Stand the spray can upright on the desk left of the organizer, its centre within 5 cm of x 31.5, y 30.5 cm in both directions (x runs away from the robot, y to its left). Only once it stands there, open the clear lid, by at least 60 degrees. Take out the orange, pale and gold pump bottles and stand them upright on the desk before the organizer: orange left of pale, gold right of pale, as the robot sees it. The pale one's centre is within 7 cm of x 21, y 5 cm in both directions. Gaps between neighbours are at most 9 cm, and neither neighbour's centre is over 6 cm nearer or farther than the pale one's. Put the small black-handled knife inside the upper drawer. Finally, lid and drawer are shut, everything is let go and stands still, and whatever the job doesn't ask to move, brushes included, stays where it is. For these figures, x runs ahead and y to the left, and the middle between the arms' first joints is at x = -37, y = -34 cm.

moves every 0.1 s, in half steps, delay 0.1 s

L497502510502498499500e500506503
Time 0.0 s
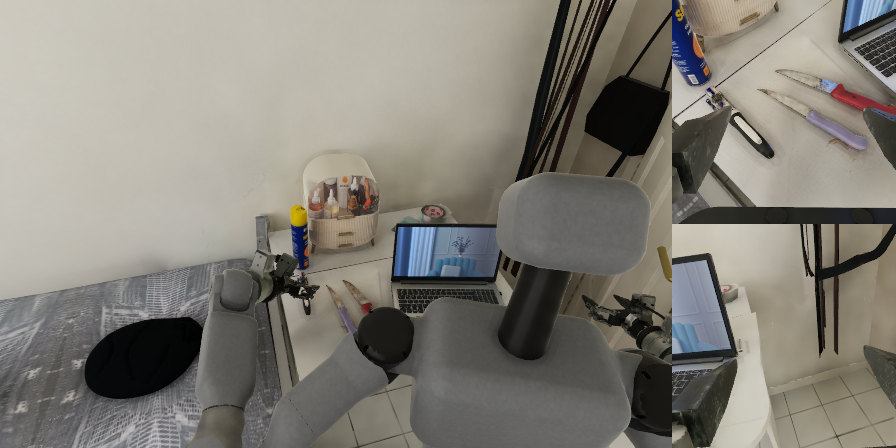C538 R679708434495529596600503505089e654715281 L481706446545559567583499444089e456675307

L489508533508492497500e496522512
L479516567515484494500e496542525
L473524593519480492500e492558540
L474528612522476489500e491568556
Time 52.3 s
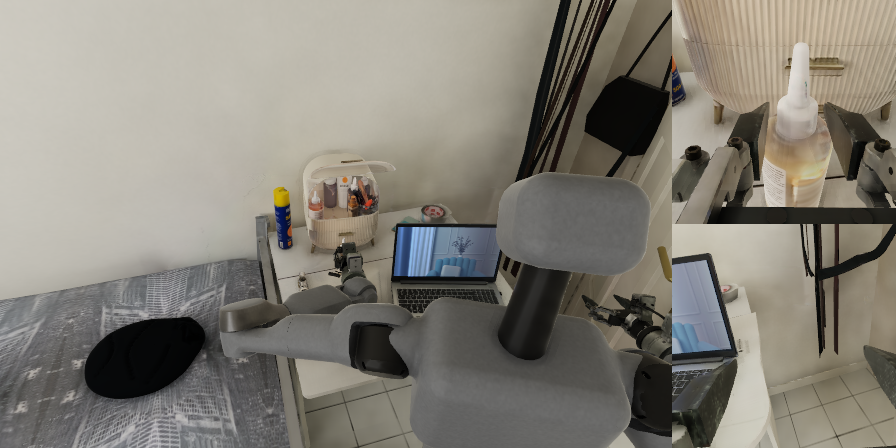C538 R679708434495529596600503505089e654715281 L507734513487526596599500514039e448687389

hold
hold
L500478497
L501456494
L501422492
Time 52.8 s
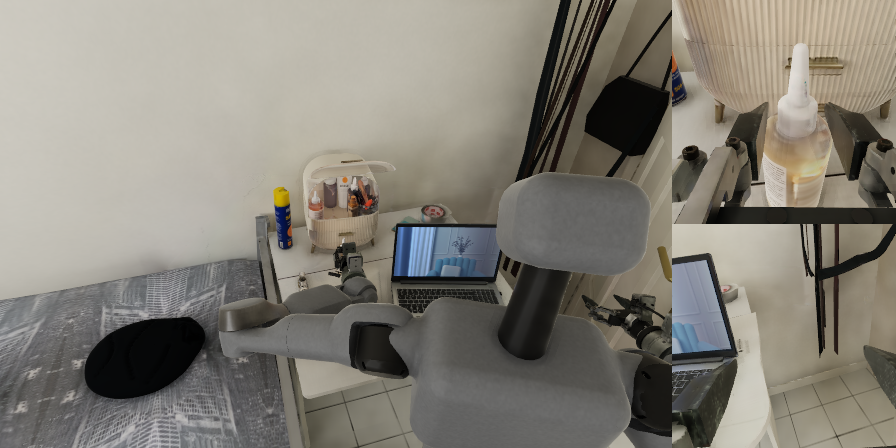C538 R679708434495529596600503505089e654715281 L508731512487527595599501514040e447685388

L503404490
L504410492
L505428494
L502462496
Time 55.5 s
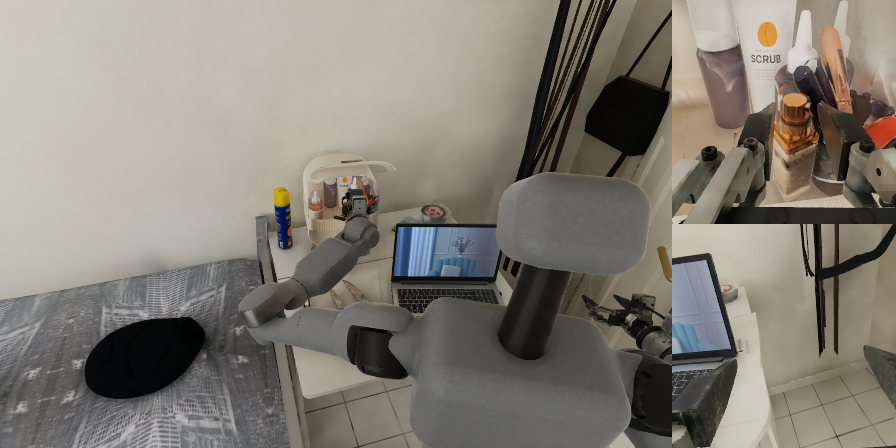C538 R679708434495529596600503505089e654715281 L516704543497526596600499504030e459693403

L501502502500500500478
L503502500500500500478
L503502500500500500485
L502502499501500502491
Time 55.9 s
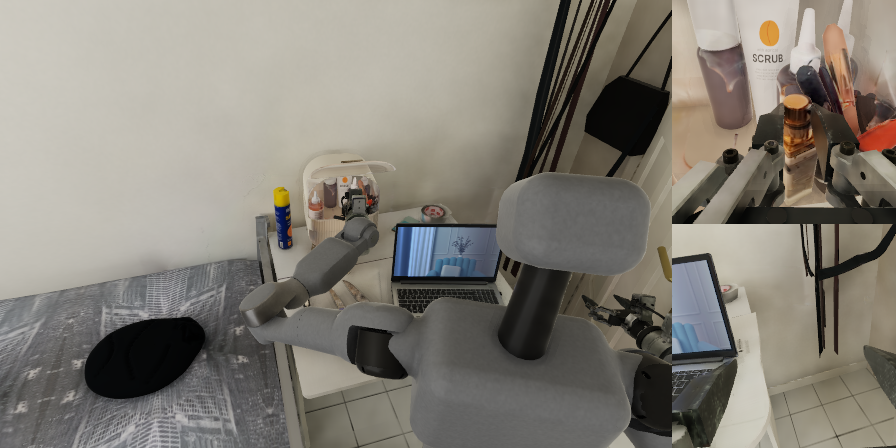C538 R679708434495529596600503505089e654715281 L516704543497526596600499504019e459694403

L500502500501500502491
L500502500500500500491
L497486495506500501490
L494472487513500501490
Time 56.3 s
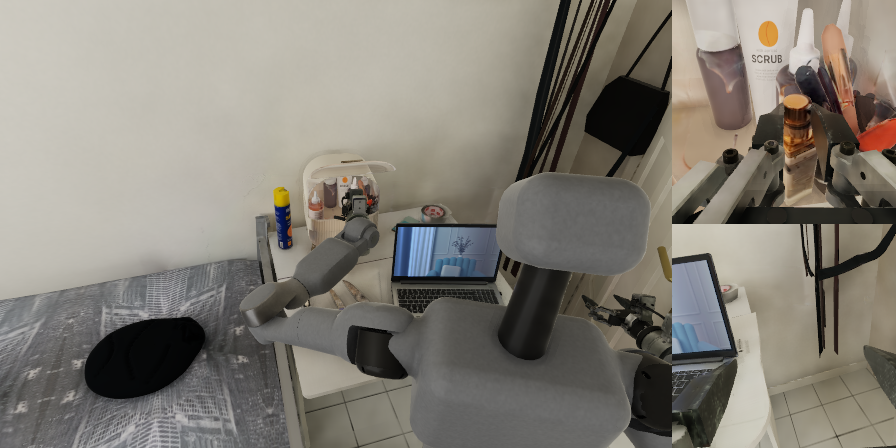C538 R679708434495529596600503505089e654715281 L516703543496525597600500504019e459693402

L492462481518500502490
L492462481518500502490
L494462477516500501490
L494460475516500501490
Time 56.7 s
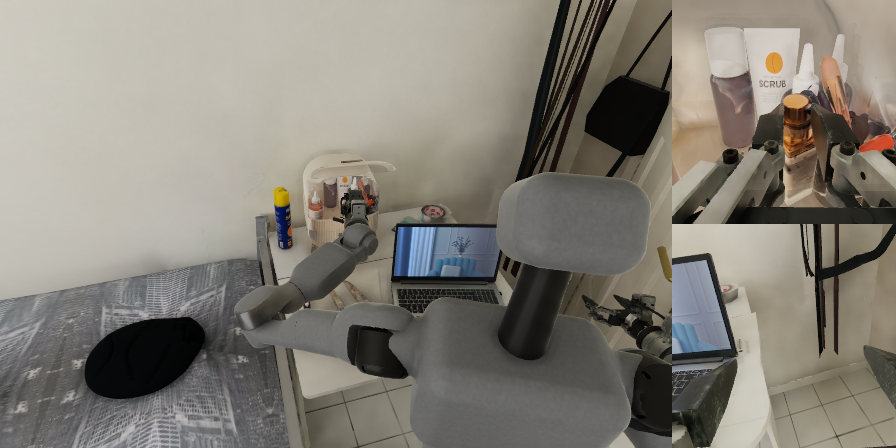C538 R679708434495529596600503505089e654715281 L515697540496514599600500504019e456692399

L499462471513500501490
L501466470510500500490
L507466468510500500490
L508468467507500500490
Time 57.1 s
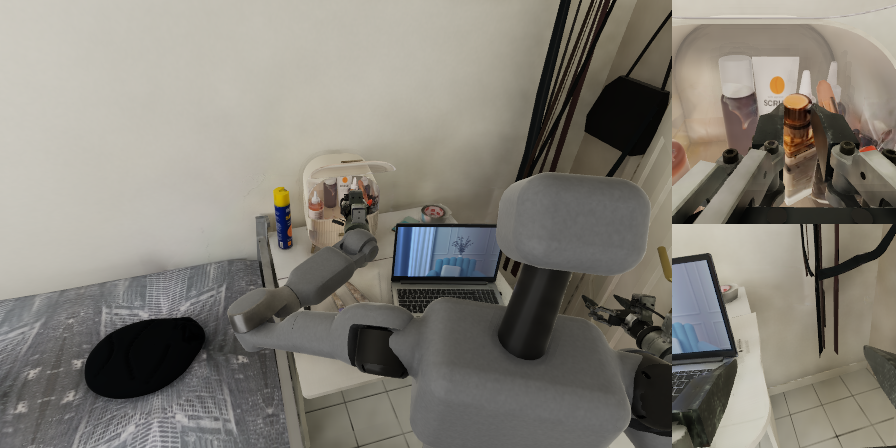C538 R679708434495529596600503505089e654715281 L515690534496505600600500504019e453691396

L517468461
L520462456
L535454446
L545448439
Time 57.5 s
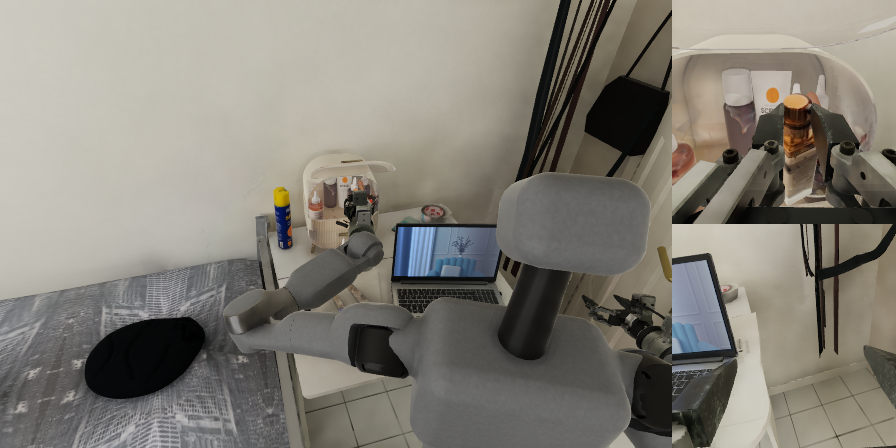C538 R679708434495529596600503505089e654715281 L519684525495505600600500505019e452689394

L547448445
L542452455
L523470477
L509484491
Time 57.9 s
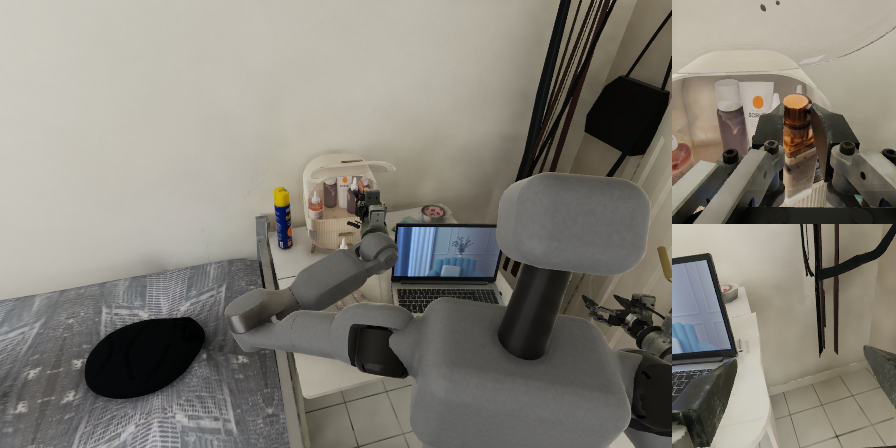C538 R679708434495529596600503505089e654715281 L527677516497504600600500503019e452690395

L499492498
L499494498
L498494501
L498494501
L498494501
hold
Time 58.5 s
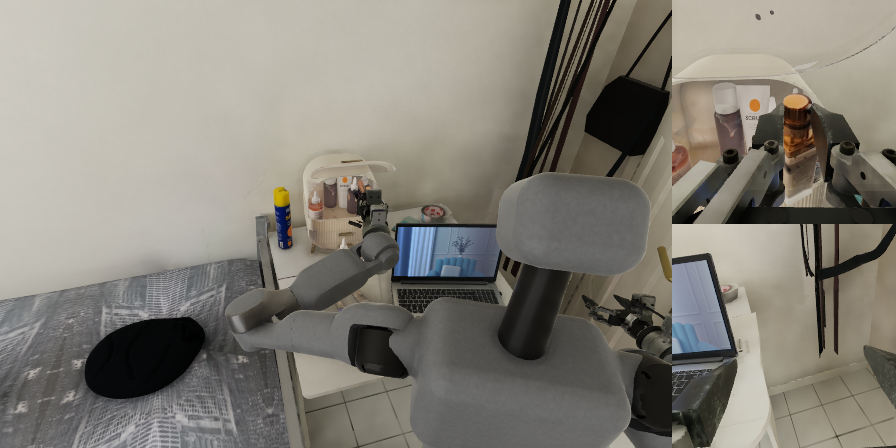C538 R679708434495529596600503505089e654715281 L527676516496504600600500504019e453690395

hold
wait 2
L502570506492500499490e505516494
L505730504473500497490e515550472
L506710498473500500490e513542476
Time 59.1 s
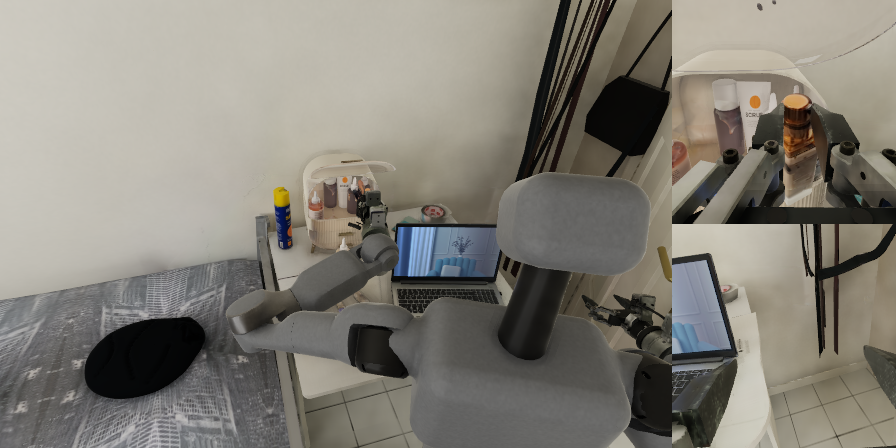C538 R679708434495529596600503505089e654715281 L527691518497508600600498504019e454693394

L504766468465500503490e515550465
L503728459476500500490e515548462
L504680460478502503490e509532471
L499544488
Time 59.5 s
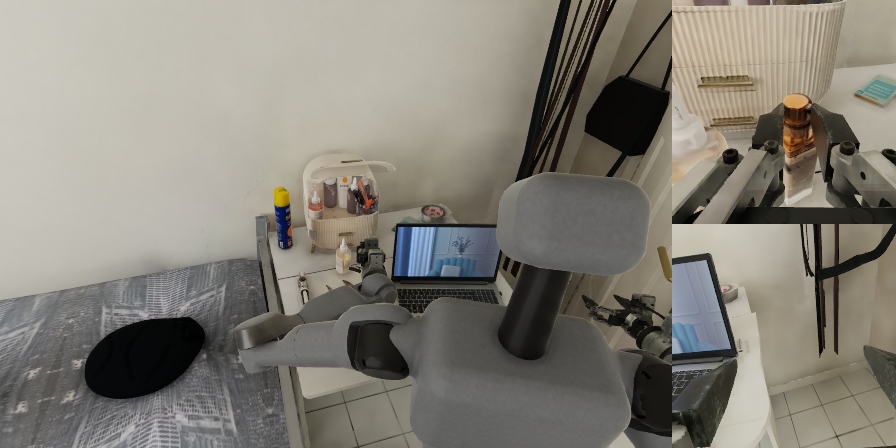C538 R679708434495529596600503505089e654715281 L528734511497527596600500504019e456701388

hold
hold
hold
L500506500
L500510500
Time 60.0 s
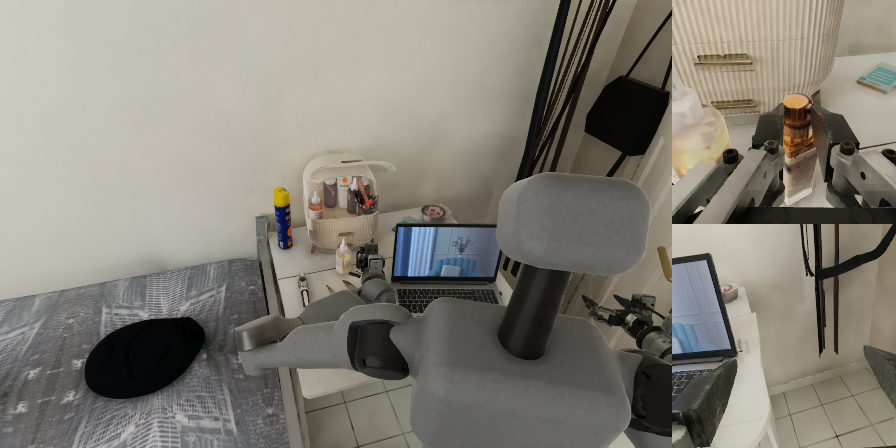C538 R679708434495529596600503505089e654715281 L528734512497526597600500503019e456702387

L499514498
L503516498
L503514498
L503510498
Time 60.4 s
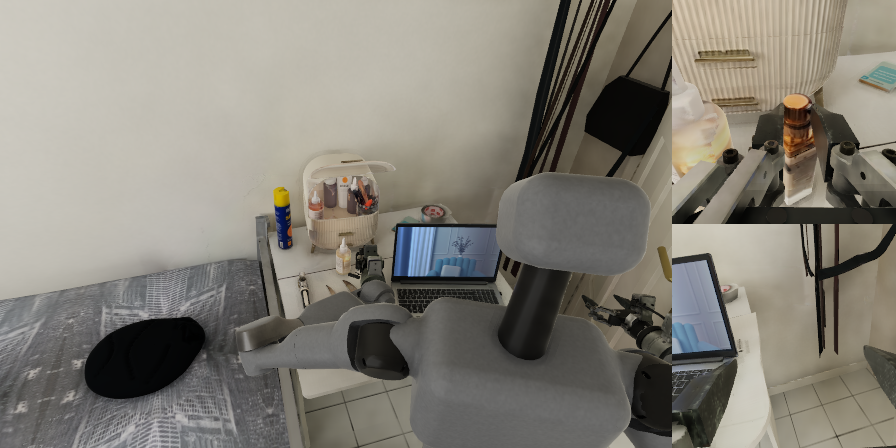C538 R679708434495529596600503505089e654715281 L527735512496526597600500504019e457703387

L502506496498500501516
L502504496498500501516
L503504498499500498513
L503504498499500498505
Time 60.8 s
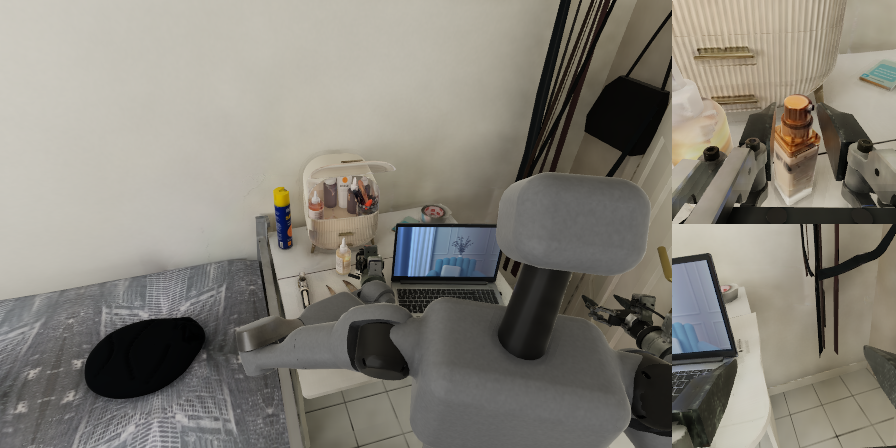C538 R679708434495529596600503505089e654715281 L527735512496526597600500504032e457703387

L502504499
L500504497
hold
hold
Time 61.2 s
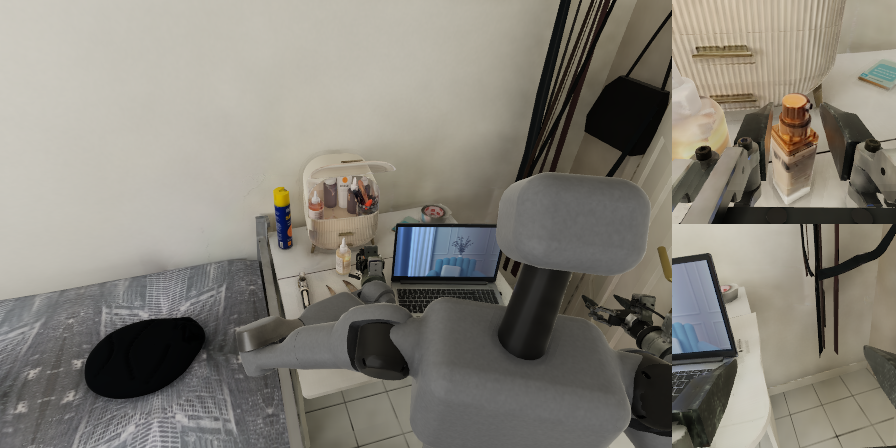C538 R679708434495529596600503505089e654715281 L528736512497526596600500504033e457703387

L500476497
L501452494
L499410496
L499390491
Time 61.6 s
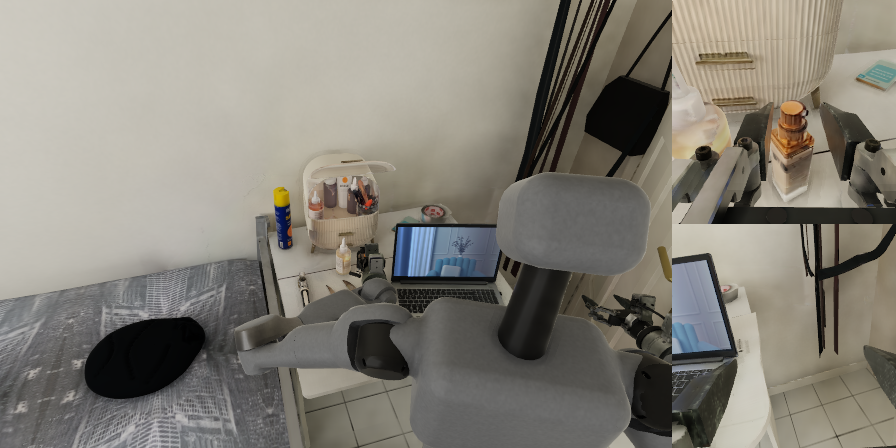C538 R679708434495529596600503505089e654715281 L528729510496528596600500504033e455700388

L501396494
L502416496
L500454497
L498476501
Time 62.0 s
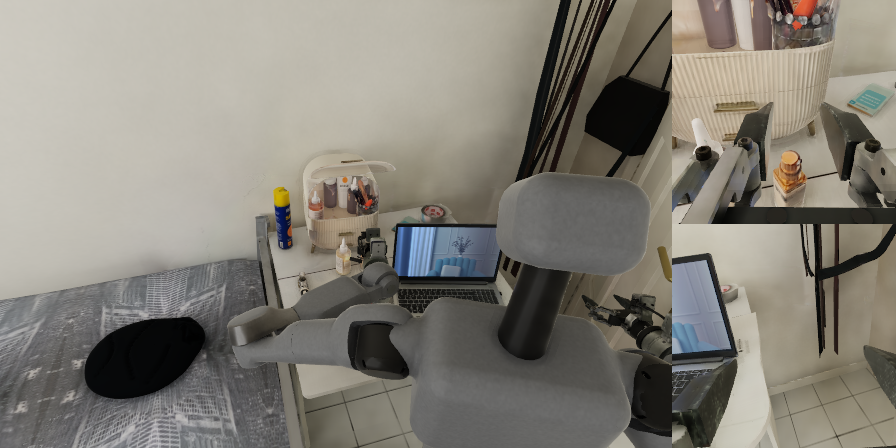C538 R679708434495529596600503505089e654715281 L528714508497527596600499504033e453696389

L497494502
L497494502
L497494502
L497494502
L497496502
hold
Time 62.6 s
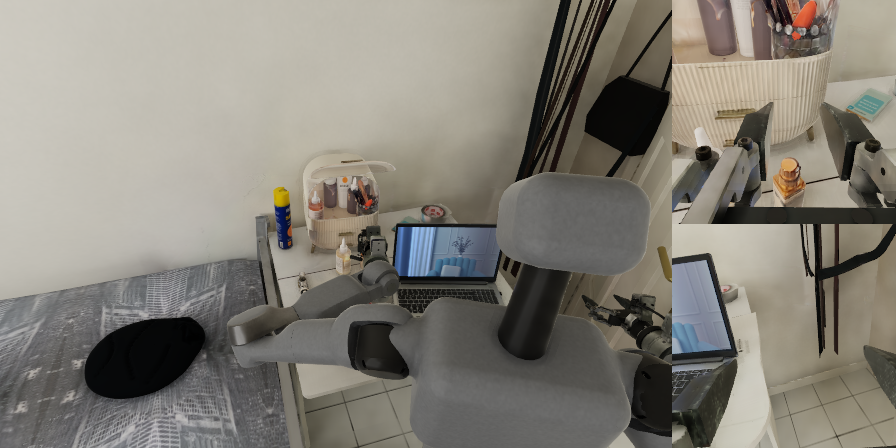C538 R679708434495529596600503505089e654715281 L528714508497527596600499504033e453696389

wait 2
L452484532505484504500e505498514
L345448586517448507500e517494542
L271420606527422508500e527490562
L308430575522436507500e524488554
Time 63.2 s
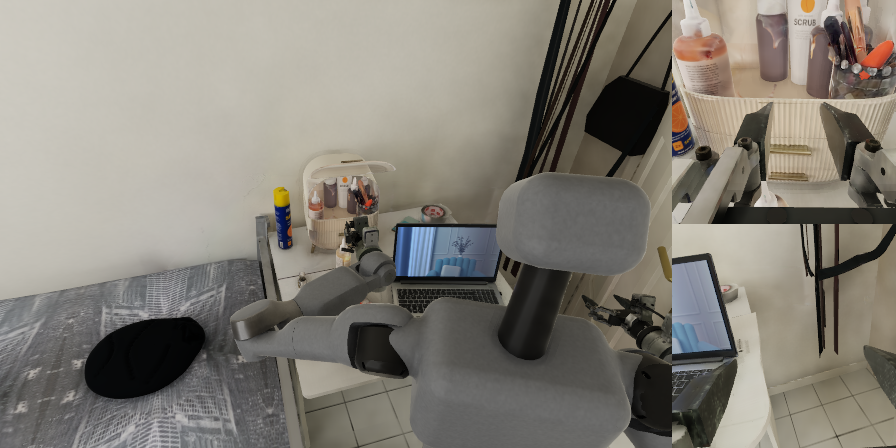C538 R679708434495529596600503505089e654715281 L500703521465515592593500536033e455695394

L417470532510472503500e511494526
L486498508
L506508501
L503504500
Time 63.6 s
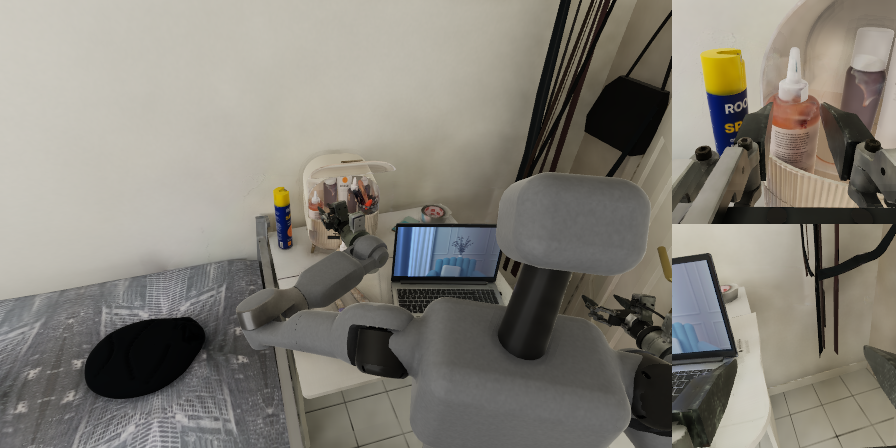C538 R679708434495529596600503505089e654715281 L489699525453511588588500547033e457694399

L503504500
L504504499
L503504500
L502502499
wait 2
L493502517500496500505
L484504536500494500505
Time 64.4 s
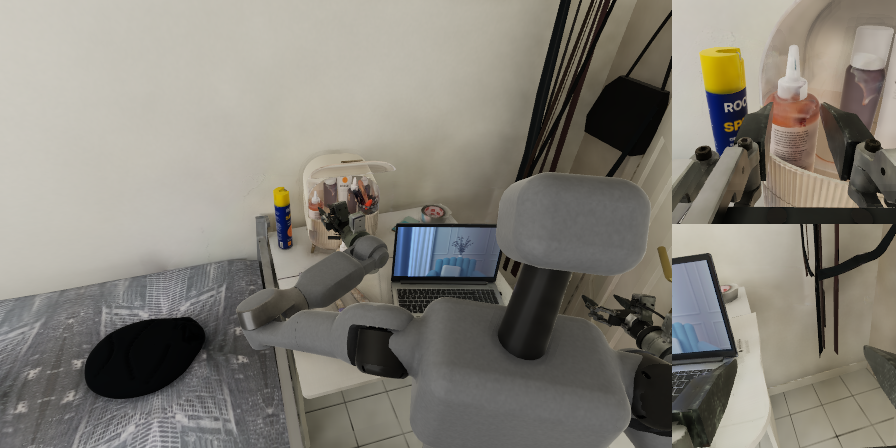C538 R679708434495529596600503505089e654715281 L490700526453511587588500548035e458694400

L475504547
L469504546
L471504542e517514510
L475504540e520516511
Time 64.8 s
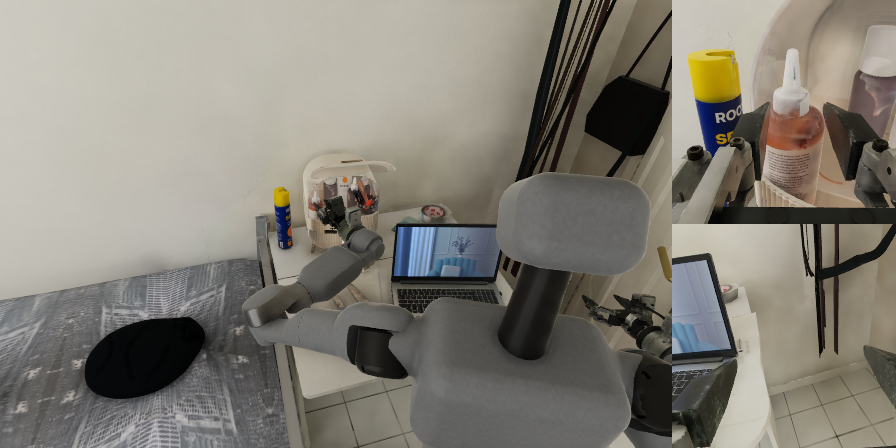C538 R679708434495529596600503505089e654715281 L485700536451510587587500549038e461696403

L482506523
L487502506
L497496502500498500477
L498496501500498500477
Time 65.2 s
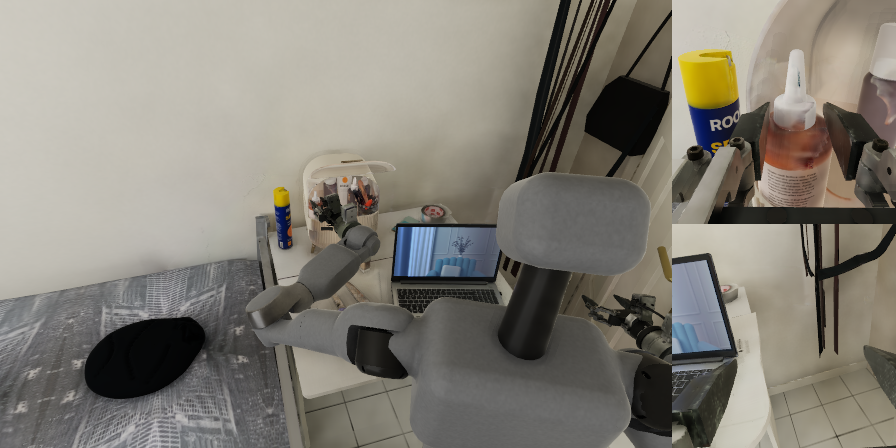C538 R679708434495529596600503505089e654715281 L483702538451511586587500550032e462697404

L498496501500498500483
L498496501500500500489
L498496501500500500489
L498498501500500500489
L508490494507500503490
L519482489513500505490
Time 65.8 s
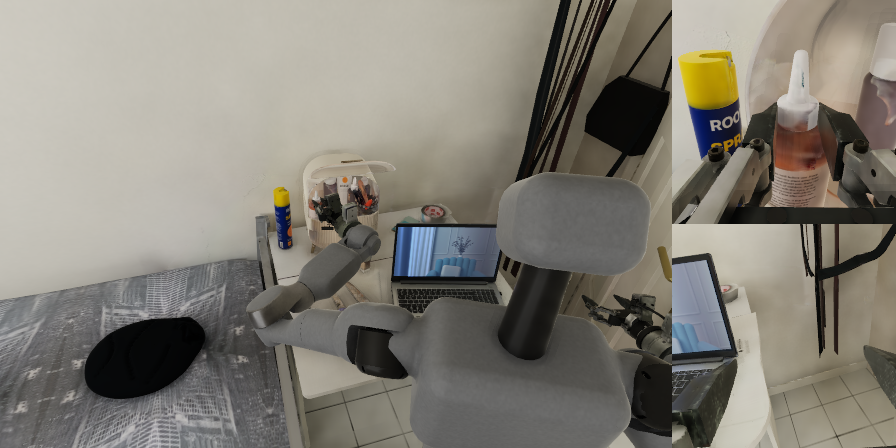C538 R679708434495529596600503505089e654715281 L483700538450509586587500550026e463698404

L532490482520502508490
L539500479524504510490
L538504481525504511490
L536498485525504511490e522536489
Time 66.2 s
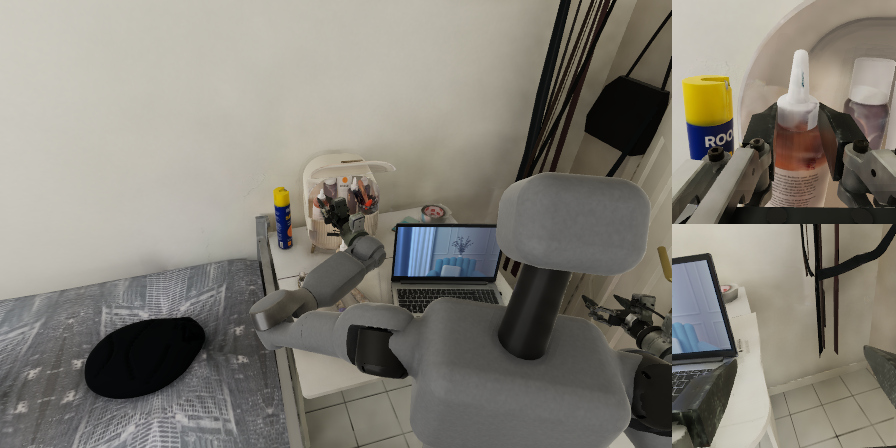C538 R679708434495529596600503505089e654715281 L490696535452489587588497548026e464701403

L526482481520504508490e514530485
L519472479516504506490
L510458476512502504490
L504466475
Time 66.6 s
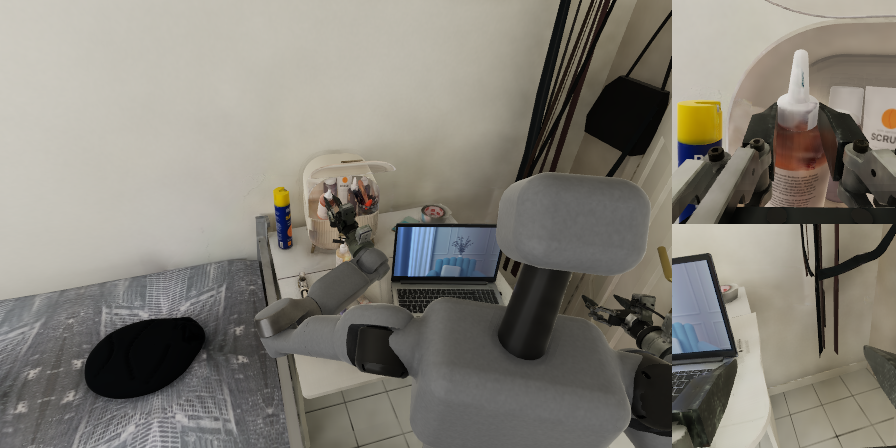C538 R679708434495529596600503505089e654715281 L494691531454476586589495546026e466705400

L502468472
L499468471499502498490e491510474
L494464460493500497490e486508466
L490458448490498497490
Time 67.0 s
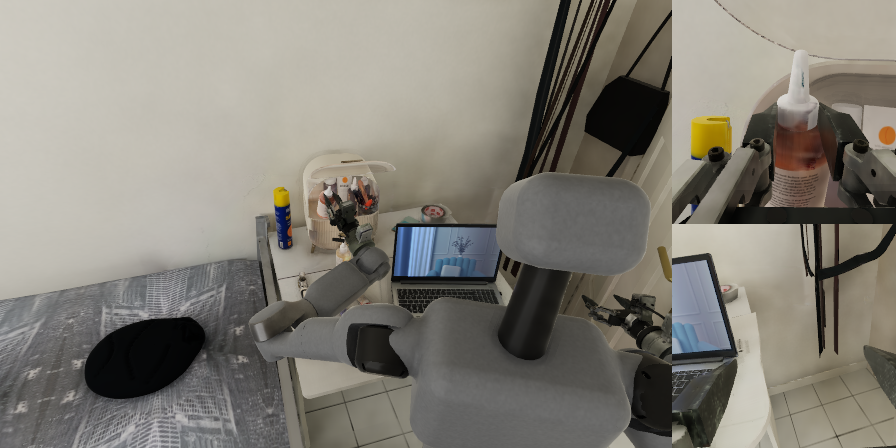C538 R679708434495529596600503505089e654715281 L493686525454479586589496546026e462703397

L485448437489498498490
L480446431487498499490
L482450439493500500490e473490458
L484456450e483502458
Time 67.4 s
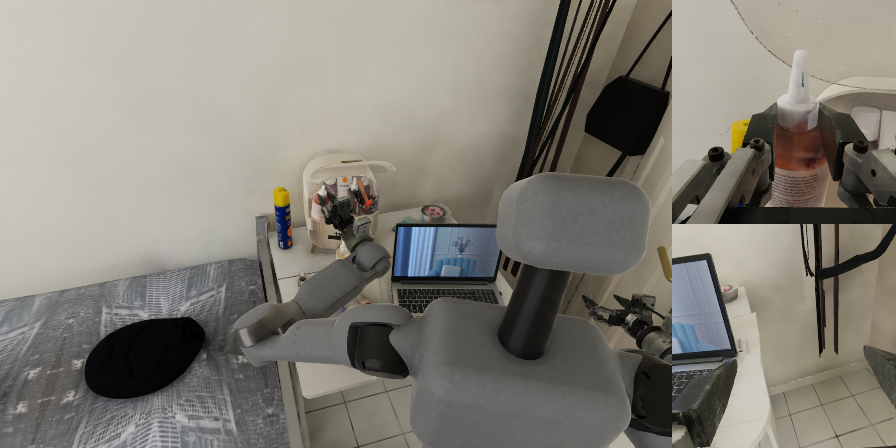C538 R679708434495529596600503505089e654715281 L489676513453486587588500548026e456699391

L490482473
L499492491
hold
hold
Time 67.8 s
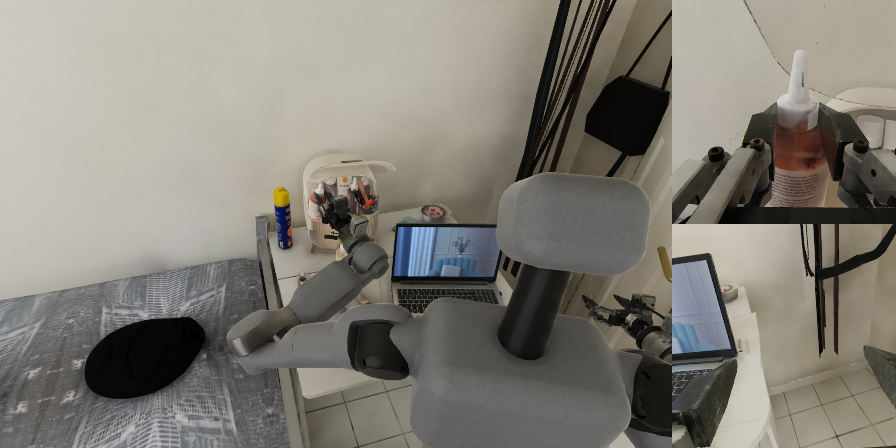C538 R679708434495529596600503505089e654715281 L487673509453486587588500548026e454699386

hold
L502518506497504500490e497500495
L504566519492512499490e489496481
L503626532483520497490e479490463
L498674531475524496490e474484452
L492692516475528496490e469476446
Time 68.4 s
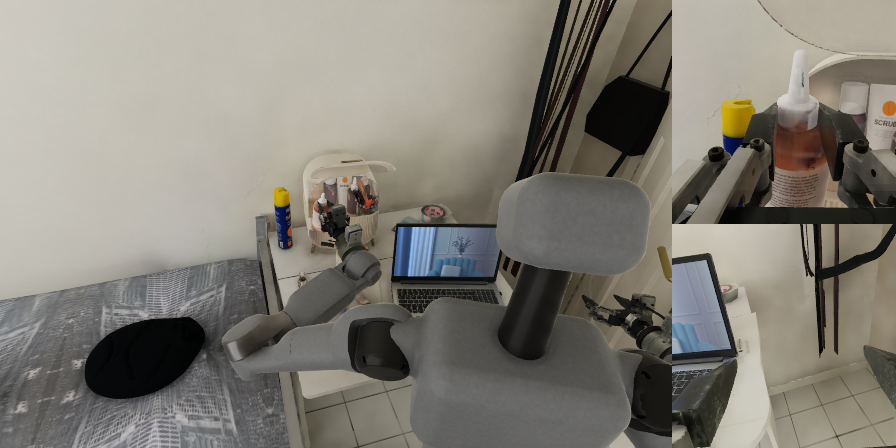C538 R679708434495529596600503505089e654715281 L490690514464494593593500537026e452698382

L483686497478528496490e469470446
L474664481482524496490e474470452
L474622477488518496490e480474465
L479574481492510499490e488482479
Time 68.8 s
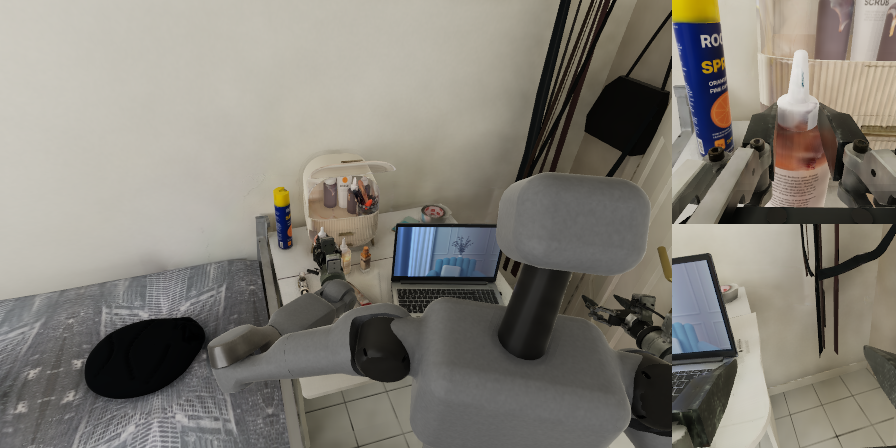C538 R679708434495529596600503505089e654715281 L488727513485509598599499515026e446693372

L487530492e494492492
L493504500
hold
hold
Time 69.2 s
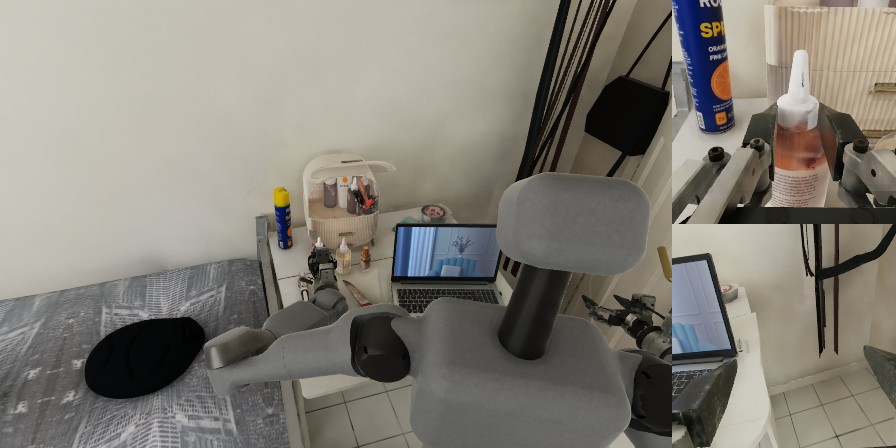C538 R679708434495529596600503505089e654715281 L486731512486511598599500514026e445691370

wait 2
L500502500
L500508500
L500512500
L503514500
L503508500
L504504499
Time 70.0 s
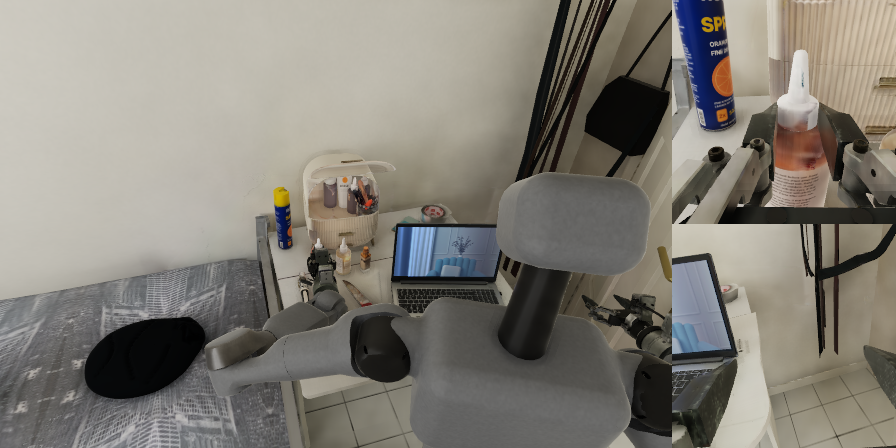C538 R679708434495529596600503505089e654715281 L486733512486511598599500514026e445692370

L503500500500500500516
L503500500500500500516
L502502499500500500512
L503504498
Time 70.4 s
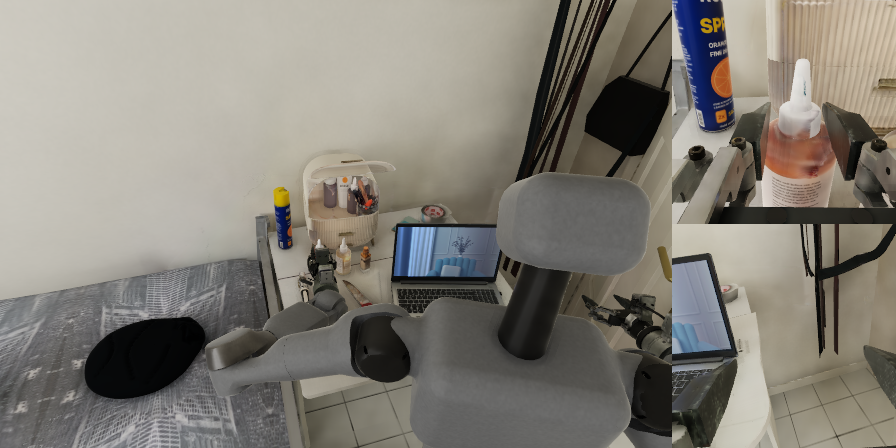C538 R679708434495529596600503505089e654715281 L486732512486511598599500514040e445692370

L500504497
L500504497
L500504497
L501478494
L501454492
L503412490
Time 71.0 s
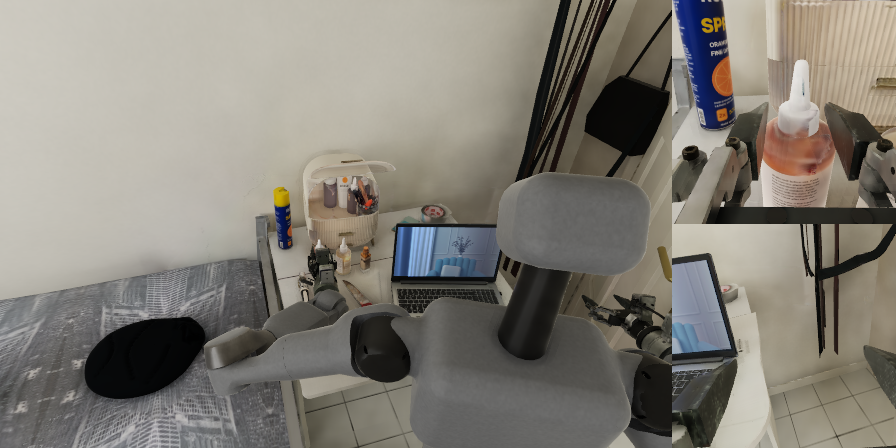C538 R679708434495529596600503505089e654715281 L486729511486511598599500514040e444688370

L505392487
L529384482499500496509
L550390477496500491509
L569394476494500487517
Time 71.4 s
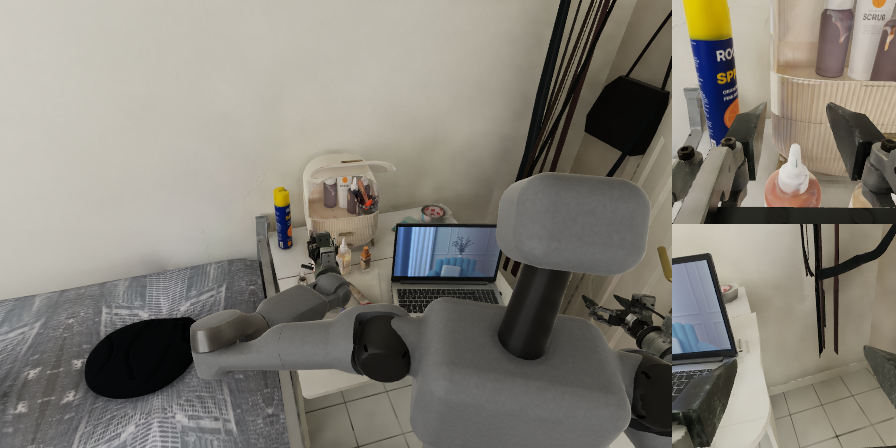C538 R679708434495529596600503505089e654715281 L490710507484515598599497516047e440678372

L571390476495498486512
L574390477496498483518
L573390478496498483512
L571386479497498485518
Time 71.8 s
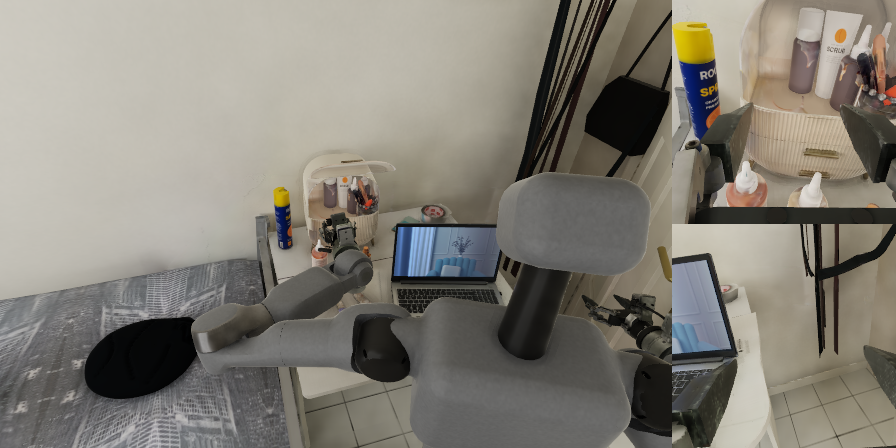C538 R679708434495529596600503505089e654715281 L502691502483524595597489520066e444682379

L570386477497498485513
L561384482496496481515
L550376487498496480509
L529368496500494476505e448254554
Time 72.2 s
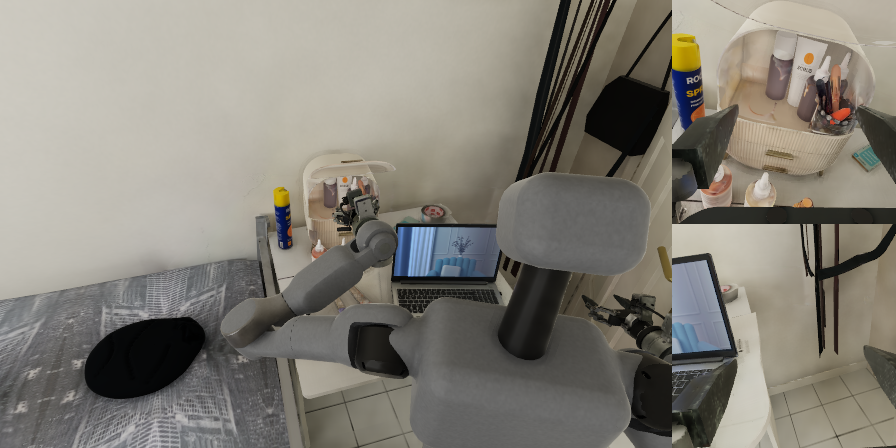C538 R679708434495529596600503505089e654715281 L514674498484531594595480523082e452689393

L491366494497486475500e449224514
L467368519494480467500e477282506
L448364541495474462500e495334506
L446392548498476470500e500388500
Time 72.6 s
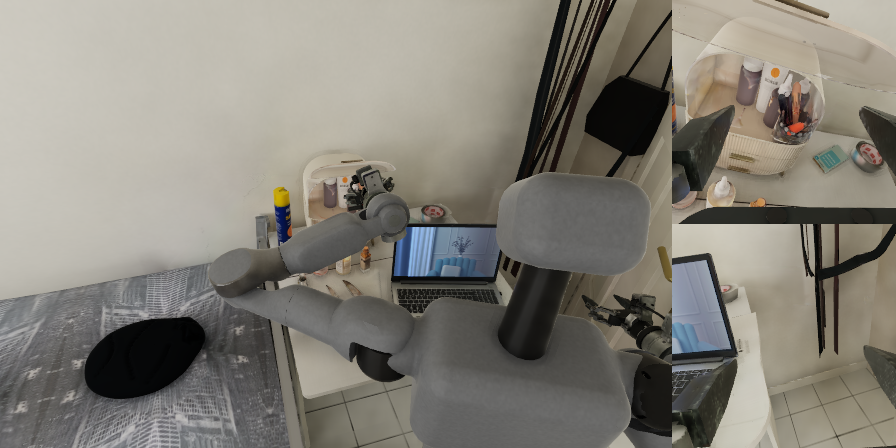C538 R679708434495529596600503505089e654715281 L520658499488536593592469524085e447659402

L457430540502484482500e500440497
L484476526501496494500
L497502517
L498500514
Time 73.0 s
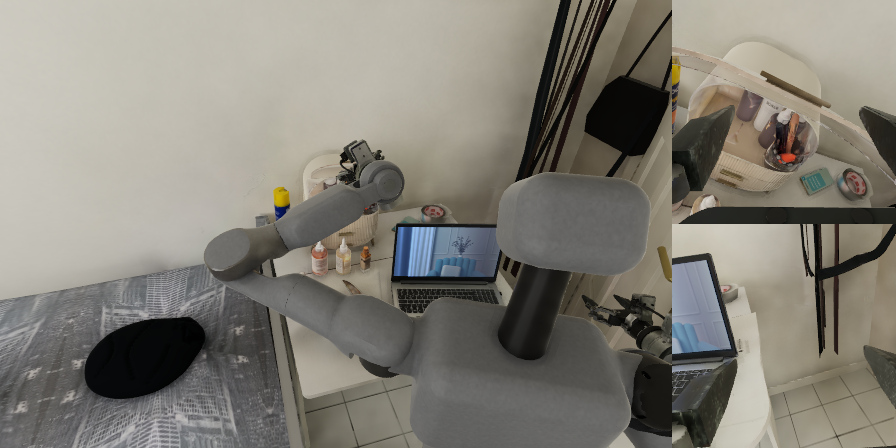C538 R679708434495529596600503505089e654715281 L514647506484537591586459532085e448647402

L498500511500498497500
L501500512
L499502513e500482497
L496502512e498480494
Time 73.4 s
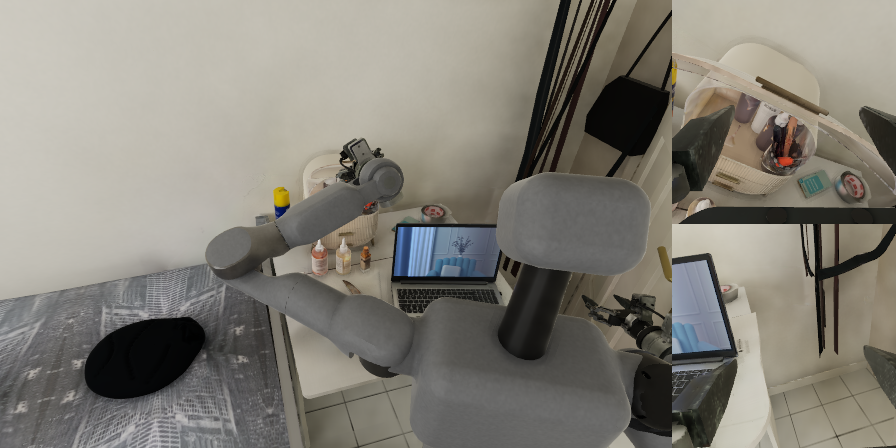C538 R679708434495529596600503505089e654715281 L514647509484538591585458532085e448646403

L495498506
L497498502
hold
hold
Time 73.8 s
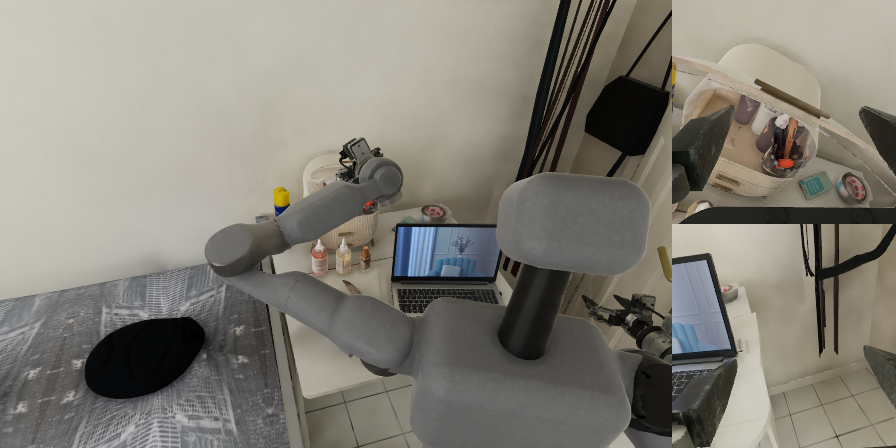C538 R679708434495529596600503505089e654715281 L514647509484537591585458532085e448644402

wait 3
L498506514
L495510528
L491518539
L492522545
L493522542
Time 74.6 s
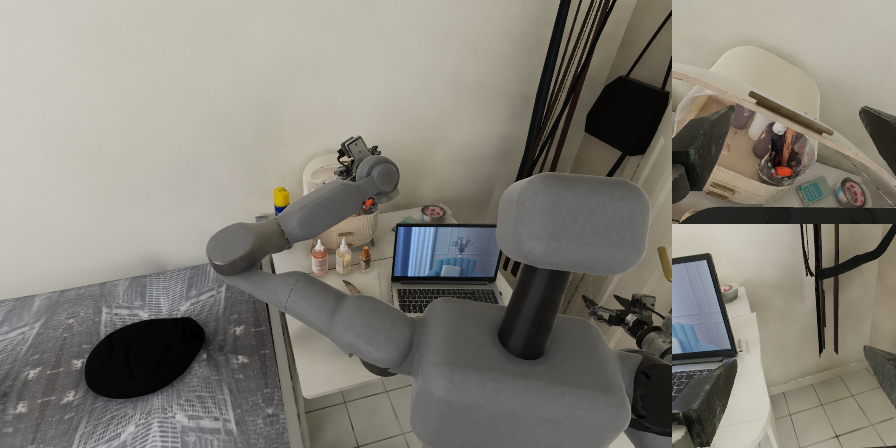C538 R679708434495529596600503505089e654715281 L512649515484537592585457532085e448645403

L494520536
L498524504503500500500
L504530475508500501500e488502479
L512538457510502503500e483506473
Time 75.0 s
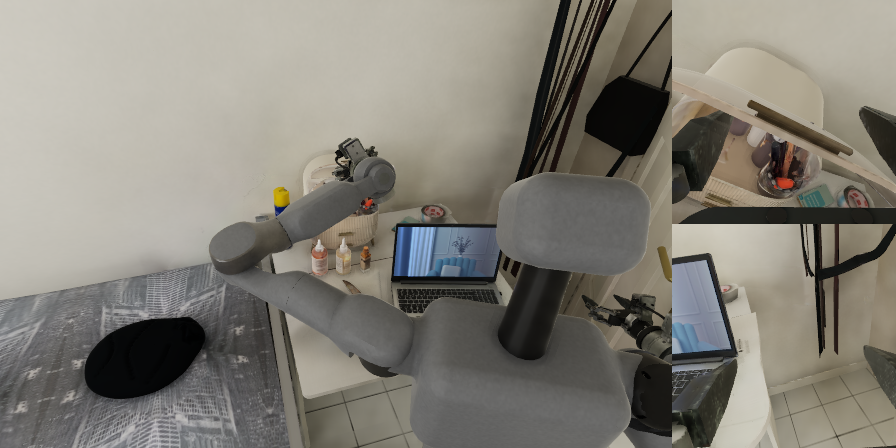C538 R679708434495529596600503505089e654715281 L511654518483534592584456532085e448646403

L515540455511502505500
L514546458512502504500
L514556458511502505500
L513560464511502505500
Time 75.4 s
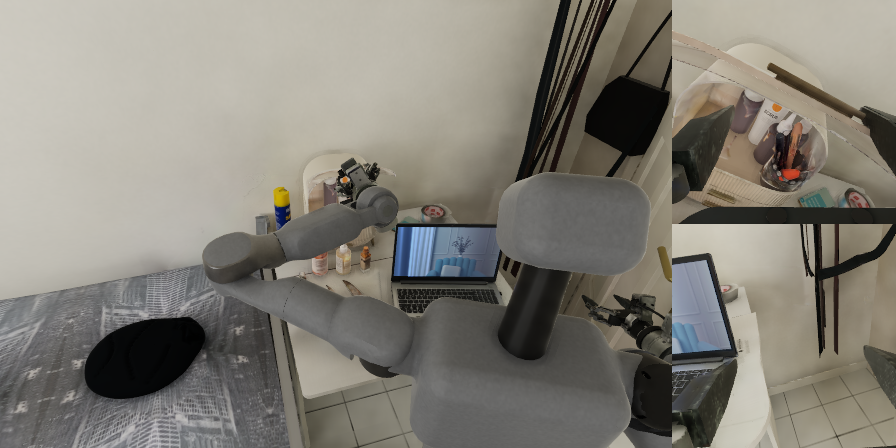C538 R679708434495529596600503505089e654715281 L513661510483524596585455527085e445649398

L511562467510502503500
L508566473508502504500
L507564475508502504500
L506568481507500503500
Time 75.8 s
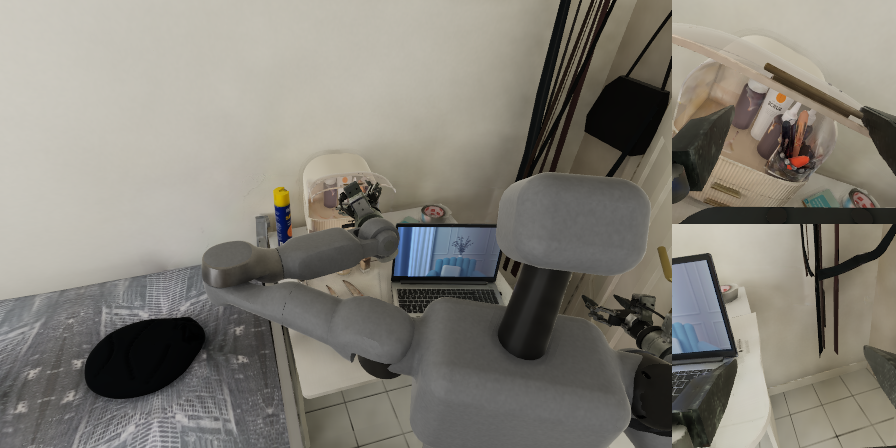C538 R679708434495529596600503505089e654715281 L514671505483515597586455522085e444652396

L505568487508500501500
L507570493507502503500
L500572497507500503500
L498568504e509538513
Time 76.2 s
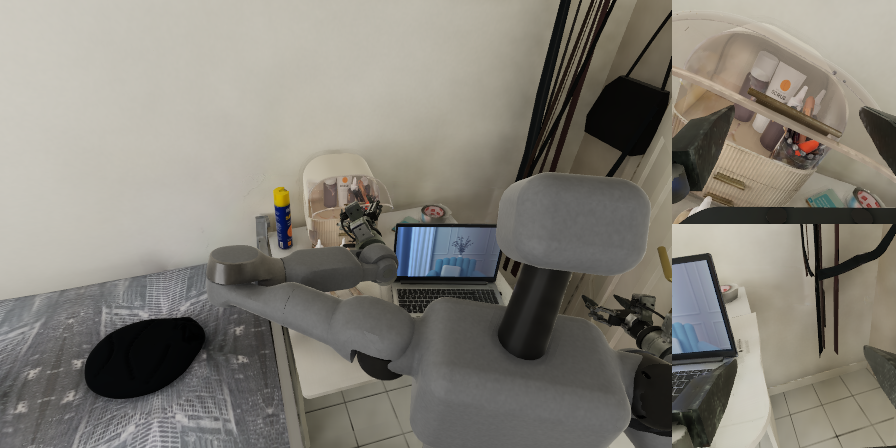C538 R679708434495529596600503505089e654715281 L515681504483507598587454518085e445655398

L497570510500500503500e508542511
L497560517
L497560520498500504500
L496554522496500508500
